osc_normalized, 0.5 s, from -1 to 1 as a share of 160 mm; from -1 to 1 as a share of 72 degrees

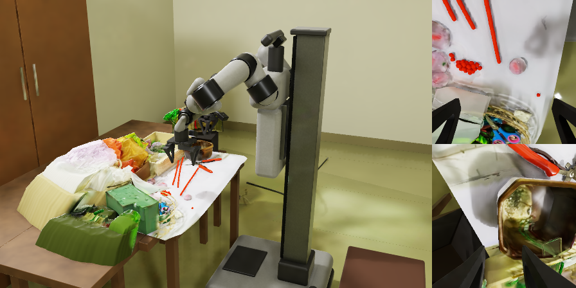R 383 -281 121, 5 13 -99, 30 94 14, 36. L 297 176 148, -2 0 -100, -100 0 2, 89. Camera -436 1681 831, 34 -87 -34, -93 -37 0

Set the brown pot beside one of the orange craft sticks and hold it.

[0.009, 0.004, -0.225, 0.000, 0.001, -0.001, 0.21, 0.000, 0.000, 0.000, 0.000, 0.000, 0.000, -0.98]
